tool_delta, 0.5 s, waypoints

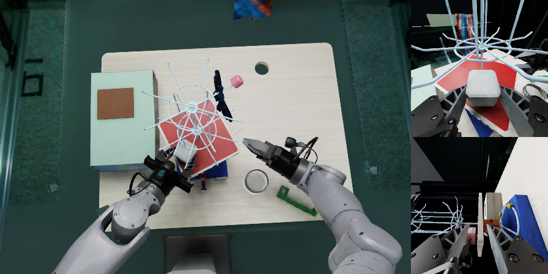R 116 1001 226, -87 2 50, 3 100 1, 33. L -55 976 187, 47 49 74, 85 -1 -53, 49. Camera 1163, 0 97 23, 100 0 0

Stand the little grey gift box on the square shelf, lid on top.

R500500500500500500501 L494501508500500501458
